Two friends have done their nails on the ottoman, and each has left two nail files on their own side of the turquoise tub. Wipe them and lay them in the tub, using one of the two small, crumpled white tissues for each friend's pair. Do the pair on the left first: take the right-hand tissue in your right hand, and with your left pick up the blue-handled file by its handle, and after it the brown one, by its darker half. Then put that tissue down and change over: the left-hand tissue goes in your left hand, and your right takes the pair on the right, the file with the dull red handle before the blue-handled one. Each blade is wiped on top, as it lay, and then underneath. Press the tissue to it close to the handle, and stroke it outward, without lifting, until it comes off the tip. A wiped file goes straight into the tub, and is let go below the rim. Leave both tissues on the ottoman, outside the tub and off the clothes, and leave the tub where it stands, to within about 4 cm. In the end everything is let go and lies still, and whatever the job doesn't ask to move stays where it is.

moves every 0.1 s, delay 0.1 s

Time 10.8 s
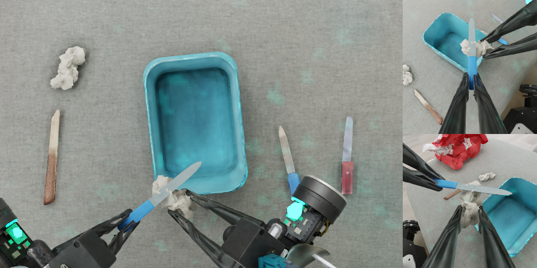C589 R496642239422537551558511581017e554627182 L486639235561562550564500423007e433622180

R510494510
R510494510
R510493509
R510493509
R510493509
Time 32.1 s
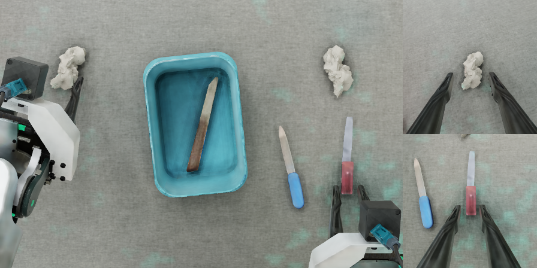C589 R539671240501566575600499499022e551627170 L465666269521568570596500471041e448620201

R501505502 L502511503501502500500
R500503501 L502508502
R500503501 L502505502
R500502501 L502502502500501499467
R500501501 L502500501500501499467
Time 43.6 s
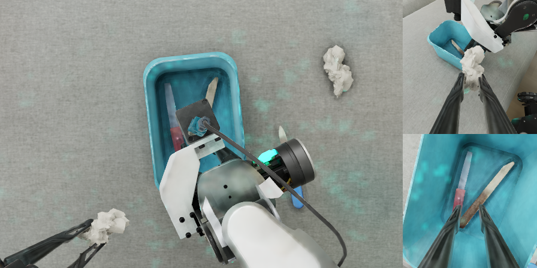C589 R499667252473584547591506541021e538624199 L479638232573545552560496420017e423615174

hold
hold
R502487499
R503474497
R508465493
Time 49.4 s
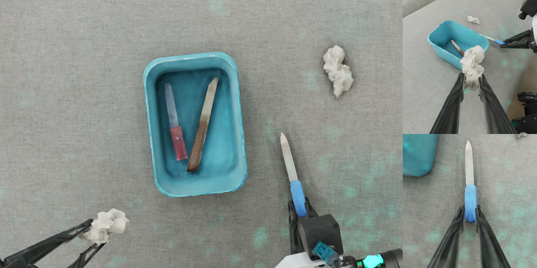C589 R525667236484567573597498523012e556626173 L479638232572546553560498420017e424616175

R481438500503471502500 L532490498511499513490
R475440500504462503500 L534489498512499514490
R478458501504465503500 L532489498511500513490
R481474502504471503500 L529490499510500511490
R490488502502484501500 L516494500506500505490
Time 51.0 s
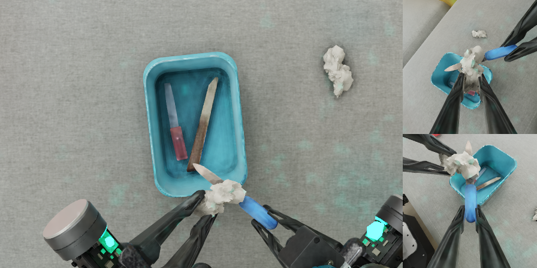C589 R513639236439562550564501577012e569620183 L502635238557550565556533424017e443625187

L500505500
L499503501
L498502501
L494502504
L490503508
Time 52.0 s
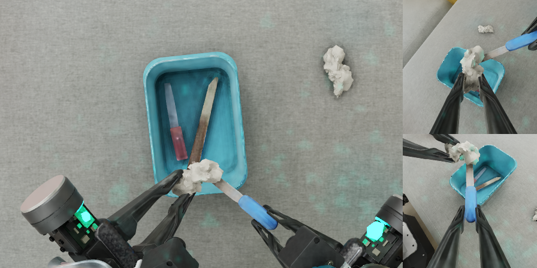C589 R513639236439562550564501577012e569620183 L497637243558550564556533424017e440623188

L489505508
L489504508
L489504509
L489508509494499494490
L489512510488499486490
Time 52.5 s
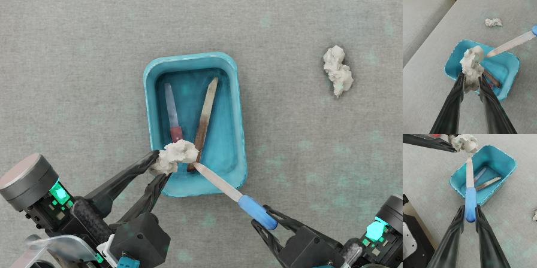C589 R513639236439562550564500577012e569620183 L492640247559550563557531423017e438622188

L501514501490500487490
L513515491493500491490
L524508481492500491490
L527500477491500490490
L525496479493500491490
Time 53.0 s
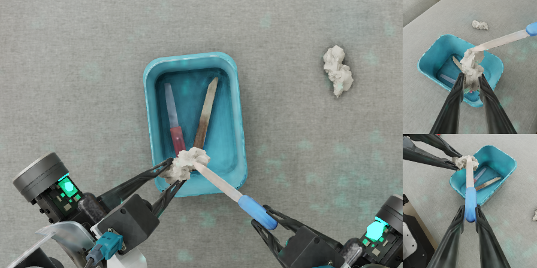C589 R513639236439562550564500577012e569620183 L498645242569548555561503421017e441624186

L521497483494500492490
L512499491497500496490
L504500497
hold
hold
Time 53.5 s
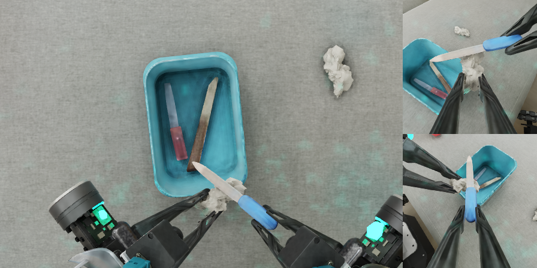C589 R513639236439562550564500577012e569620183 L503644238572546553561496421017e444626184

L500497500
L500493501499501499490
L500493501
L499495501
L498497501
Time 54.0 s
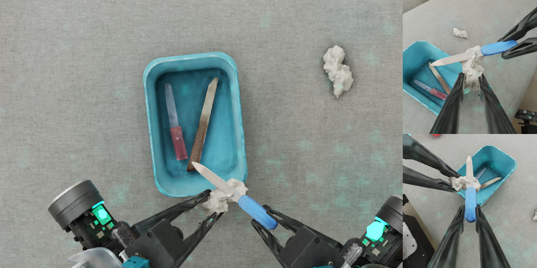C589 R513639236439561550564500577012e569620183 L504642238572546551560494420017e443625184

L498497502
L494497506
L491496509
L489496510
L490496509
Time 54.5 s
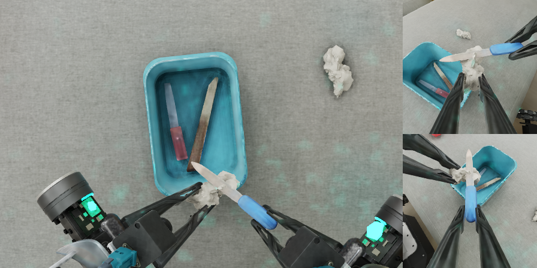C589 R513639236439561550564500577012e569620183 L501641241573546551560494420017e442625185

L490496509
L489495509
L489495508
L490495508
L490495508
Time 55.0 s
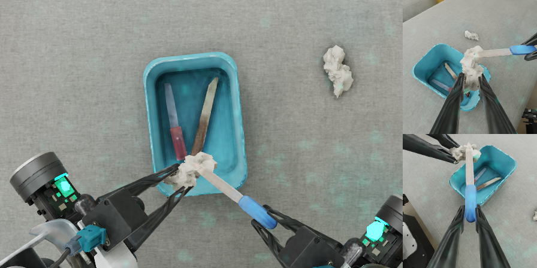C589 R513639236439561550564500577012e569620183 L496639244573546551560494420017e439623187

L489495509
L481497500
L473499490
L472502476
L473503467
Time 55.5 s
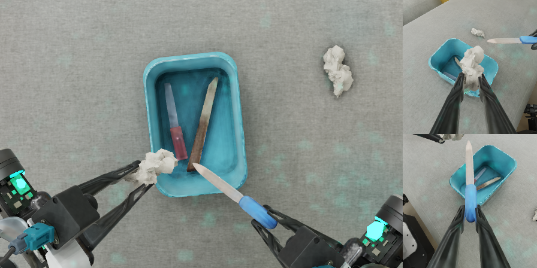C589 R513639236439562550564500577012e569620183 L487637243573545552560494420017e433621185

L478504469
L482503475
L490502486
L496501496
hold
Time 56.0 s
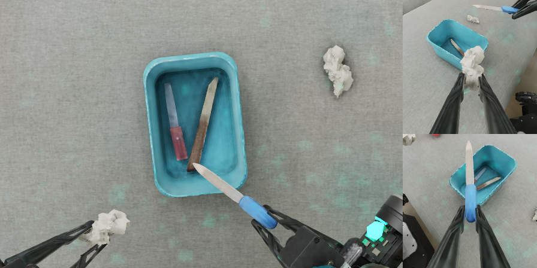C589 R513639236439562550564500577012e567621185 L479638232573546551560494420017e425616173

hold
R491502510494509496500 L497506505500495502490
R481504519487517493500 L493513510499490503490
R471503526484522493500 L491523514497485504490
R468505531481526491500 L488528518496482505490
R473515525485519493500 L488529520496480506490
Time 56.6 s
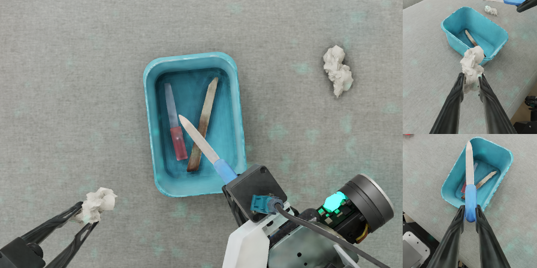C589 R504643246465580548586507550012e554624193 L474647238557552563576496435017e429619174

R482525517491512496500 L488529520496480506490
R493533508496506497500 L489530519496481505490
R497533504 L488529519496481505490
R500535501 L492526516497486504490
R500534500 L496525513498491503490
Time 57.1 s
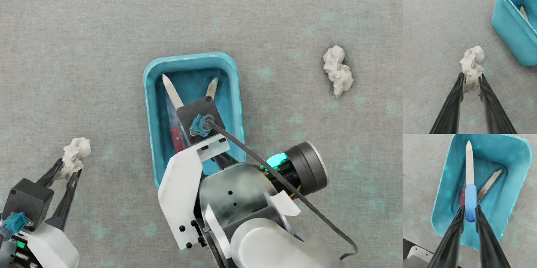C589 R500656251474585546591507540012e541624199 L468661247530561574592501462017e438624177

R500525499 L498522508499496501490
R500516499 L500519505
R499507500499500501510e502498504 L501514502
R499502500499500501510e504498505 L502509501
R501499501501500499507 L501505501500500500521
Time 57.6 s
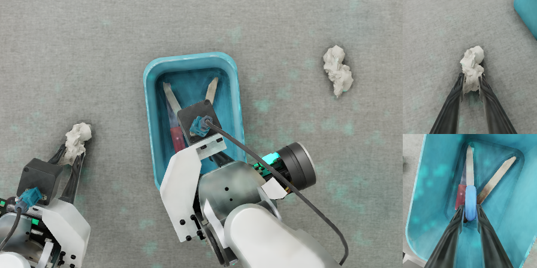C589 R499666251473585545591508540020e540624199 L468671250524562574594503467017e443626182

L501501501500500500521
L501500500500500500515
hold
hold
hold
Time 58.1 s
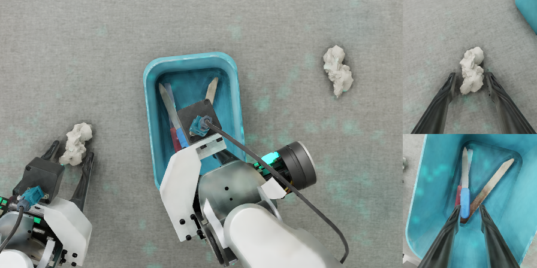C589 R499666251473585545591508540021e541624199 L468671250524562575594503467036e443626182

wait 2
R502486498 L500488497
R503471496 L500477494
R510462490503500501500 L490464489
R516459484506499502500 L483455486
R530473471513499503500 L483462488
R541485460520500504500 L486472490
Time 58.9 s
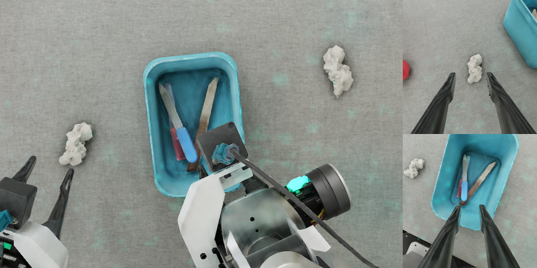C589 R505650246472581551591506541021e550624195 L464655245524562574594502467036e436623175

R537494462516500503500e539497443 L492486495
R528495471511499502500e526492453 L497496499
R515498485505500501500
R505501495
hold
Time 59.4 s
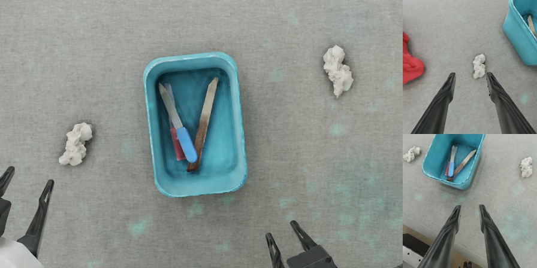C589 R518646232469567567591500542021e565623175 L462650244524562574594503467036e432621173

hold
hold
hold
hold
hold
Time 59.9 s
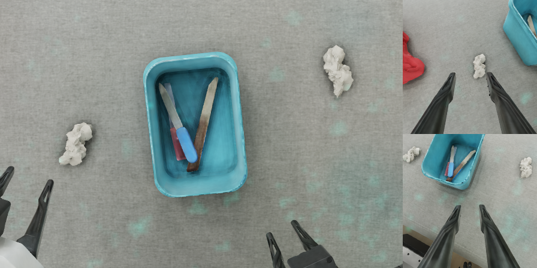C589 R519646232469567567591500542021e565623175 L462650244524562574594503467036e432621173

hold
hold
hold
hold
hold
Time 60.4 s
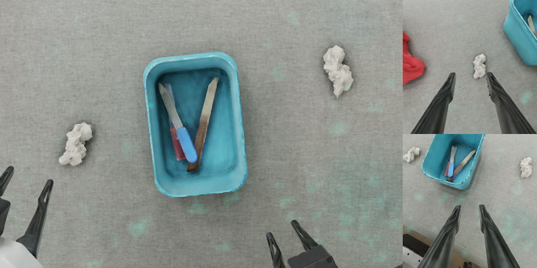C589 R519646232469567567591500542021e565623175 L462650244524562574594503467036e432621173

hold
hold
hold
hold
hold
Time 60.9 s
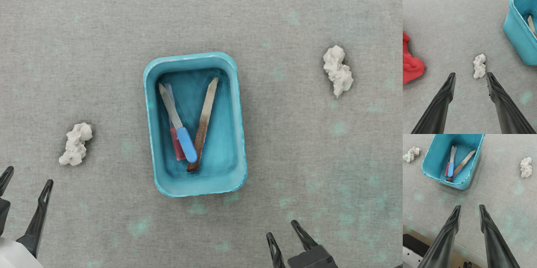C589 R519646232469567567591500542021e565623175 L462650244524562574594503467036e432621173

done
